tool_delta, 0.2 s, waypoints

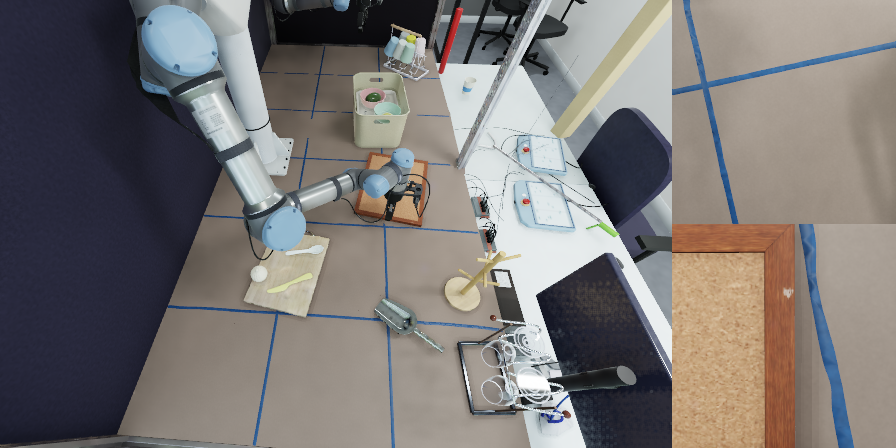R 221 977 711, 0 100 -1, -24 -1 -97, 72. L 143 720 1778, 0 100 0, -27 0 -96, 87. Camera 1037, 0 83 56, 100 0 0

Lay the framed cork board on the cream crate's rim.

R499498514501500500479 L500500500500500500501
